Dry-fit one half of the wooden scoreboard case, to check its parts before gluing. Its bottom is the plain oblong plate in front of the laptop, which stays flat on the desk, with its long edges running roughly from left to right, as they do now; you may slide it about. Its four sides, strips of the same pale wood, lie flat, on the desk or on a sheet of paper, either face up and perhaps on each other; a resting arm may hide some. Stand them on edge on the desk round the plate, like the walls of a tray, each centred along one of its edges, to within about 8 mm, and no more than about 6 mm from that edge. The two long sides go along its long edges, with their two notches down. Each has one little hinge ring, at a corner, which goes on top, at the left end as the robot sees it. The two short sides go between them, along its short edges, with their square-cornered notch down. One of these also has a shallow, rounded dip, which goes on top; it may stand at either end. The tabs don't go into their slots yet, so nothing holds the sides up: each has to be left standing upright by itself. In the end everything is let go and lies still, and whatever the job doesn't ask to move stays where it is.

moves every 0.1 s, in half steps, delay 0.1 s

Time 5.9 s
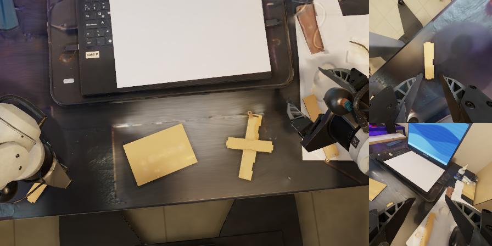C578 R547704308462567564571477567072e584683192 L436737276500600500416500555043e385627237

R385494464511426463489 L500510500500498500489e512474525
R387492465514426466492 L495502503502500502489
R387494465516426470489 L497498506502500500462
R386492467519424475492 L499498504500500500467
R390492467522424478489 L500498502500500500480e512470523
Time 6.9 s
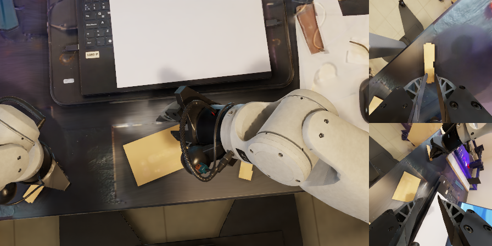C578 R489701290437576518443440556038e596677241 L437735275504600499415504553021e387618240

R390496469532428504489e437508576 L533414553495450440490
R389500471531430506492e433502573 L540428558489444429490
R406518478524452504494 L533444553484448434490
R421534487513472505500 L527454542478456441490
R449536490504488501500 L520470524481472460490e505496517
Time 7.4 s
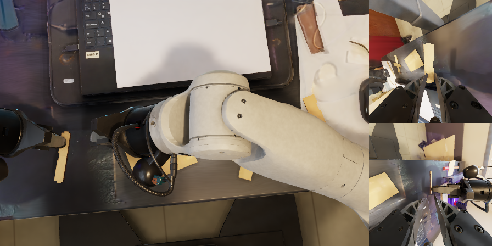C578 R462702283429571500429429501024e580680257 L449716286558581502419558511021e382618226

R470528498 L510486514486484475490e508490524
R486514499 L505492507494494489490
R496506499 L497500506
hold
hold
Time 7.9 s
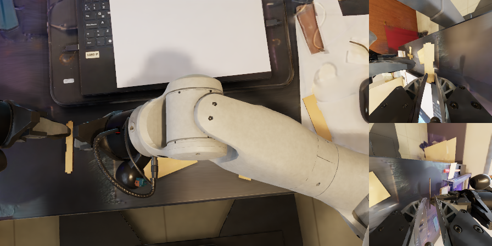C578 R456707282429571498429429498023e574682258 L451712289570571502429571498021e383617229

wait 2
R486512497
R474526497
R472528495
R478524498
R488512498500500502477 Le504486509
R498504500500500500477 Le506484511
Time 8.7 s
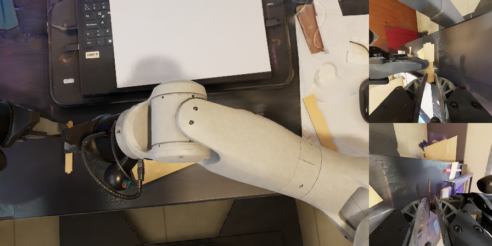C578 R451711282429571498429429498017e570684258 L451712289571571502429571498021e383617229

R502502500500500500490
hold
L500498500500500500518
L500498500500500500518
L486484499500500500514e501482494
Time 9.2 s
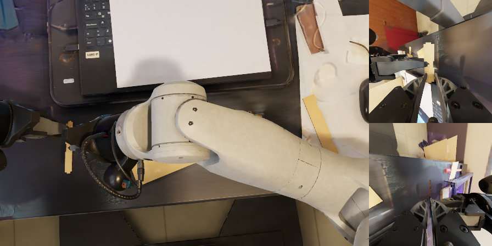C578 R451712282429570498430429498002e570684258 L451712289570571502429570498029e383616229

L470470498e497480481
R511506496505494487499 L462452487501482504500
R524512492509490473499 L462440477500460508500
R541518487515482454499 L487434469504450501492
R558528482518476438499 L502428468509442498492e549710281
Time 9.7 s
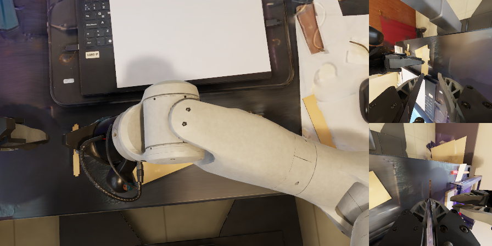C578 R455715280441581498420441492002e567681262 L442706285565575510426566485036e382622209

R558526484516472434499 L498426443507428495490e590680271
R559530487512470435499e446364624 L480432421503416494494e628636261
R555538498513474443499 L477452425501430494495e623578309
R555548510514478448499 L488474447501454492500e595530381
R530544504506488471499e457436533 L496492477499480494500
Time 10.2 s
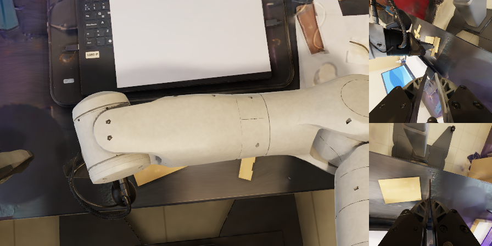C578 R470723275491600498406491466002e555661283 L441692275554571545444570456023e397652170

R512532512504498491499 L500500492
R506518509
R502506502e497490504
Re497488504
R501500504
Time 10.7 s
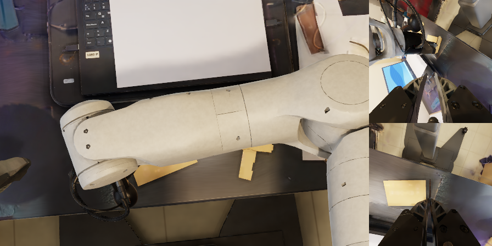C578 R472729275500600499407500463002e550654286 L441691274553571547447571453023e402652164

hold
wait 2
R502518500500500500509
R504536499
R507540497e495486505
R504534499e490472510
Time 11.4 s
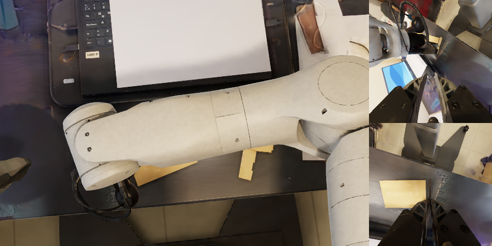C578 R472733275499600499407499463003e550654286 L441691273553571547448571453023e402652164

R509520508
R511512506
R507508503e497474507
R504506501e492468511
R506504503
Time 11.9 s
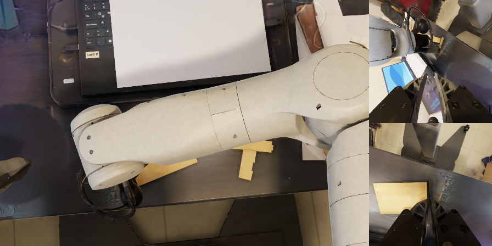C578 R473737275499600499407499463003e549649288 L441691273553571547448571453023e402652164

R506504503
R504504501
R504504501
R504504501
R504504501
R504504501
R504502501
R504502501
R504502501
R504502501
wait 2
R502500500500500500514
R500500500500500500514
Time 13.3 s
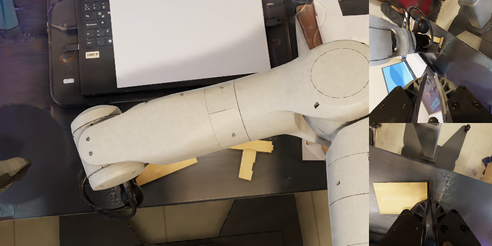C578 R474738276500600500407500463005e548647289 L441691273553571547448571453023e402652164

R496498501500500500508
R494496501e491488502
R496476499e495472507
R498456502
R533440510502476500505
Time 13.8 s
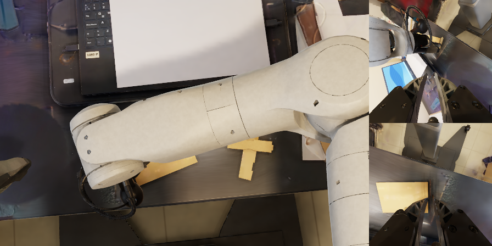C578 R474735276500600499407500463016e549644289 L441691273553571547448571453023e402652164

R568432519502456502505
R600452529502440502509e600428500
R616476530500430500507e613444484
R627490530500430498509
R618494524498434500506
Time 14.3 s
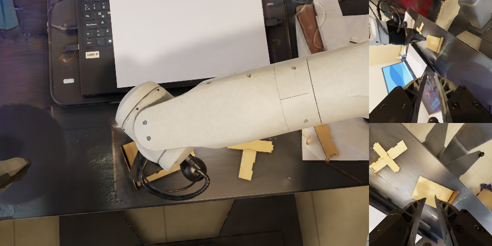C578 R496725283500600501437500423027e569630289 L441691273553571547448571453023e402652164

R605496517498442498508
R593496515498450500505
R592508519498452498506e531410475
R596522520499450496500e529434475
R568534509499468496500e508464489
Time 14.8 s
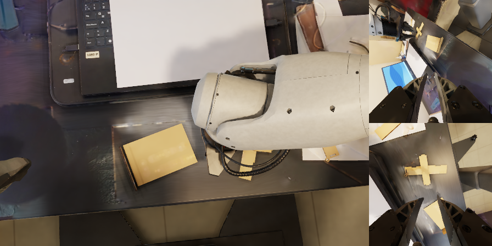C578 R518725288498600501480500402038e586619281 L441691273553571547448571453023e402652164

R536538501497486495500
R513522498
R502506498
hold
hold
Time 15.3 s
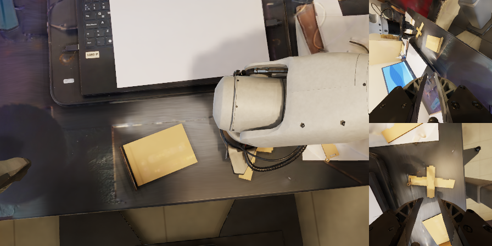C578 R524731289500600500490500400039e586616281 L441691273553571547448571453023e402652164

R500514498
R503526496
R505534495
R503536496e466490518
R502528498e460478519
R507516503
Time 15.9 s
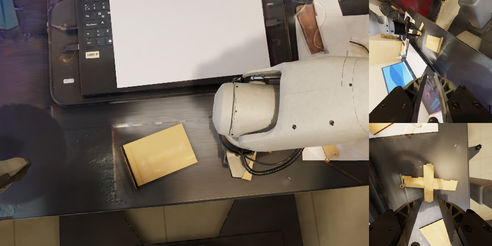C578 R524738288499600499490499401039e582617283 L441691273553571547448571453023e401652165

R506508503502500498493 L522504510500504502500
R502506500500500500493e480484507 L545506521500508502500
R501502496498500500464e474478507 L581504533502514500500
R504498503500500498467 L601508545502518500500
R502498502500502500481 L602508543502520502500e417442629
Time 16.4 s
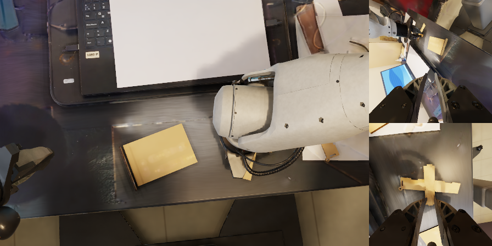C578 R525739288500600500490500400020e577614285 L452693279555571544446570454023e394649175

R500500500500502500481 L590508539501518504500
R500482500500500500481e486468499 L574508530501516504500
R500462500e487452494 L561508524499516504500
R492438523493524515490 L558510527499514504500
R482426539484550532490 L560516527500516508500
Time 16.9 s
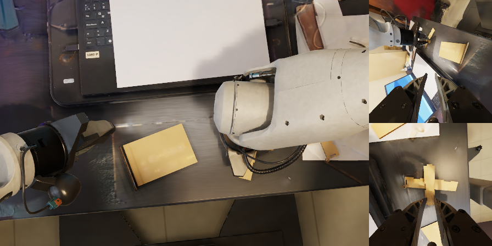C578 R524734289498600498487498401020e578609283 L473694289561570539442572461023e381624211

R475434567476566540490 L582522528499518506500
R472446572468572543490 L600522533498520502500
R475454577458574539490 L611526537498522502500
R476458573452570538490 L616526542500520500500
R479464569454560530490 L603534536500514500500
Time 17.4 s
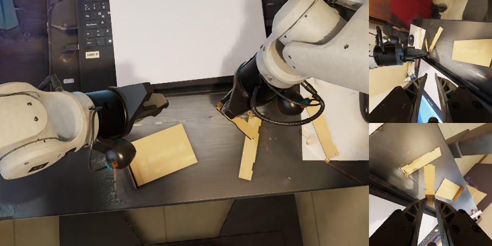C578 R517719302457588480441456432020e592611275 L496698300564571530436570470023e396605249

R482470562454552526490 L585546526500508500500
R485480546466534518490 L556540515
R494490531478522510490 L536530505
R495494515489510504490e482496511 L516514503e525498517
R499500508e486490508 L506504499e517490509
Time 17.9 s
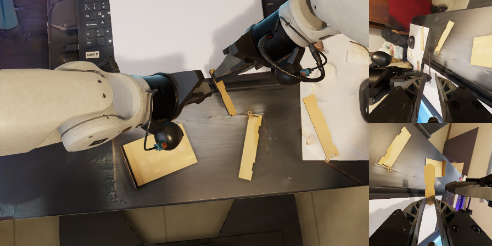C578 R513713313435571473435429473020e590617278 L511706305565571527434570473023e410610266

hold
L502496502
L502496502
L502496502
hold
hold
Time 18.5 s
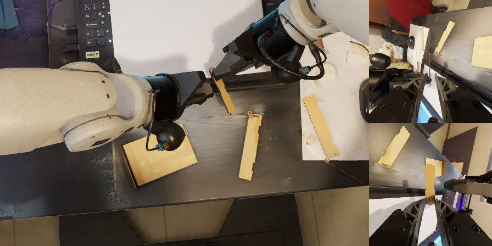C578 R513713314435571473434429473020e588616279 L511707305565571527434570473023e412609267

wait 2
L513514506
L524530513502496498500
L527534509
Re487484506 L524532500e544502526
Re484480507 L514516503498500500478e539486518
R504500499 L500508500499502504478
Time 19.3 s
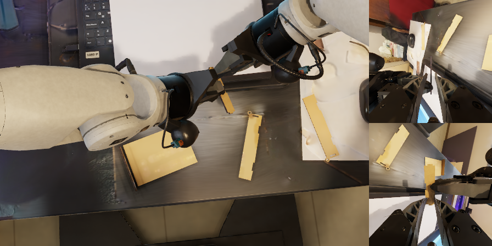C578 R513713314434571473435429473020e587615280 L517712308566570529436572472016e418611271

L498500502502500502491
hold
R500500498500500500518e482482507 Le518484503
R500500498500500500518e480480508 Le522480504
R512488502500500500515
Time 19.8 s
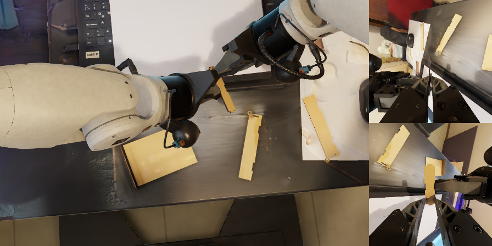C578 R513713314435571474434429473029e586613280 L517712308565570529435571473002e421609272

R521476508
R556480504504502489500 L495506493495500507499
R586488500511502474500e516442470 L490510486491500515499e532468504
R601508484515502462500e515432464 L484514475488502530499e552452504
R605526473516502456500 L476520465484504544499
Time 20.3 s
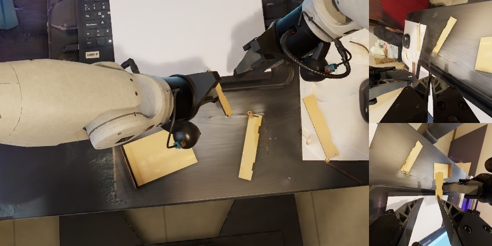C578 R527710314445580478425440470038e589605276 L515715306558577525429563469002e426605273

R605536463517504454500 L475520459480504553499
R603536462519504453500 L472524456479502559499
R601538460517504452505 L476526457479504557499
R601540460517504454505 L477530459480504553499
R580548466512502466500 L486536475488502534499e569524513
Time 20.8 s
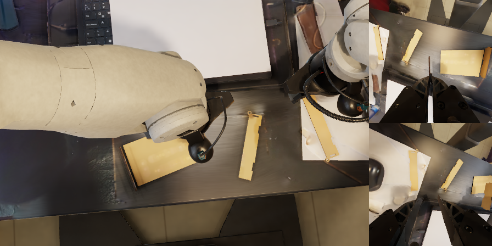C578 R554721306485599495407484466041e591595269 L506722294513599505409514462002e445597275

R556554472509504475500 L497542485492502519499e544534512
R532546484503504486500 L496536491494500509499
R510536488 L501526496
R506518501e503514507 L498514500
R506504501e504504499 L500508500
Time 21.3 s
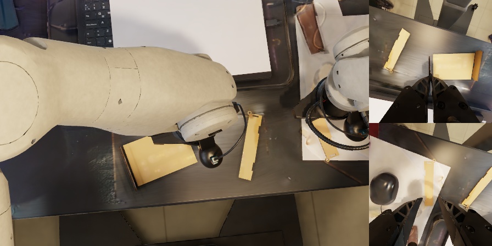C578 R563732302500600499406500466042e589597271 L505729291500600499407500463002e455603277

R506498503
R506498503
R506498503
R506498503
R504500501
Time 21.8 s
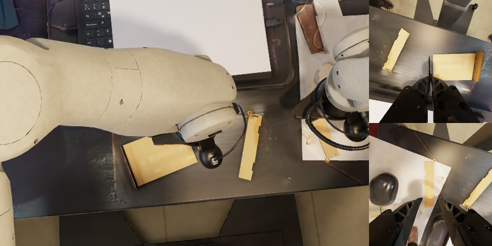C578 R564732302500600500406500466042e590597271 L505729291500600499407500463003e455603277

R504500501
hold
hold
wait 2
R500514500 L500514500502500500509
R500526500 L500530500
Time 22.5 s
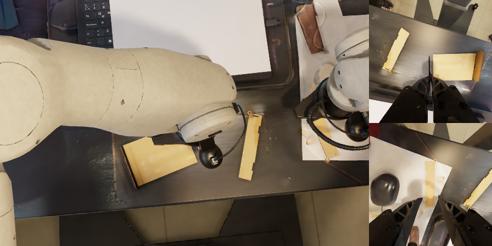C578 R564732302500600500406500467042e590598272 L505730291500600500407500463003e455603277

R501534496 L499536496
R499534496 L497534495
R499526496 L495524495
R498518498 L491514492
R500510500500498500495 L495510495e511498498
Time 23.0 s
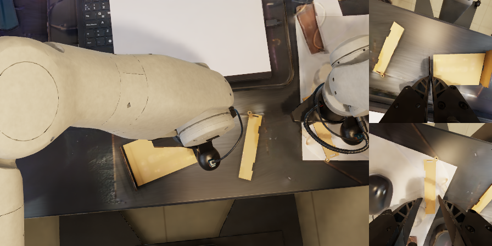C578 R564739302500600500406500467042e589602275 L504736291500600501407500463003e457607279

R500506500500498500495 L495510495e513496498
R500504500500500500495 L496504499
R502504500
R502504500
R502504500
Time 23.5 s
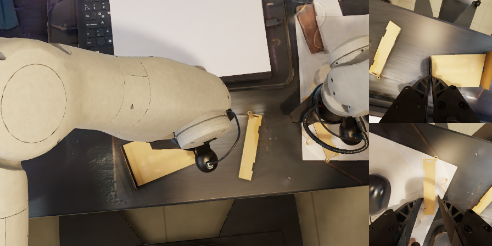C578 R564740301500600499406500467038e589603275 L503738290500600500407500463003e459607278

R502504500
R502504500
R504504501
R504504501
R502504500
R504504501
R504504501
R504504501
R504504501
R504502501500500500504
R506502501
R506502501
R504504501
R504504501
R504504501
R504504501
R504504501
R504504501
R504504501
R504504501
R504504501
R504504501
R504504501
R504504501
R504504501
R504504501
R504504501502500498461 L500500500498498500514
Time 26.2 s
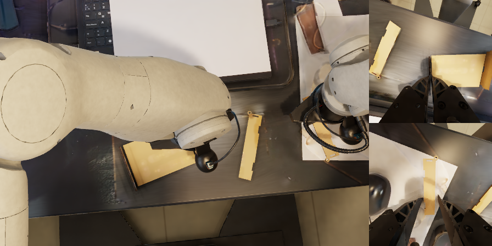C578 R564740302499600499406499466040e589603275 L503738290500600500407500463003e459607278

R504502501502500498461 L500500500500498500514
R504500499500500498472 L500500502500500500508
R503498496500500500476
R503480496500500500476 L502482500
R501462496500500500476 L500462502
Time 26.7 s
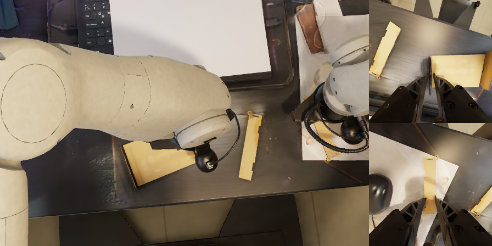C578 R565739302500600500406500467025e590602274 L503737290500600500407499463016e457606278

R462442507503514517490 L501426516497512483500
R428430515508528532490 L500398531493526470500
R402434524510536545490 L495392560497540451500
R385444527508540554490 L497400573498552433500
R381452529503542558490e554542463 L486412577501550429505
